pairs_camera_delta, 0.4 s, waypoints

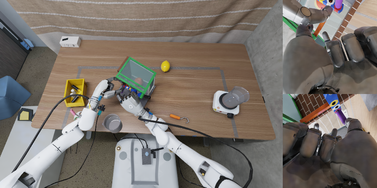R -111 -2 846, -30 -63 71, 44 57 69, 30, tips -55 -142 236, -52 -181 237, -26 -143 137, -5 -145 133, 14 -152 126. L -109 -50 804, 85 -7 52, -30 -88 38, 29, tips -60 150 217, -60 189 218, -29 154 120, -8 155 117, 11 162 110. Camera 863, -2 -42 -91

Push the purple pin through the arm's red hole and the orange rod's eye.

R: position x=-4 y=-3 z=+5 rotation rx=+0.0 ry=+0.0 rz=-0.1 grip=+2 thumb thumb_x=+0 thumb_y=+0 thumb_z=+0 index index_x=+0 index_y=+1 index_z=+0 little little_x=+0 little_y=+0 little_z=+0 | L: position x=+0 y=+0 z=+0 grip=-1 thumb thumb_x=+0 thumb_y=+0 thumb_z=+0 index index_x=+0 index_y=+0 index_z=+0 middle middle_x=+0 middle_y=+0 middle_z=+0
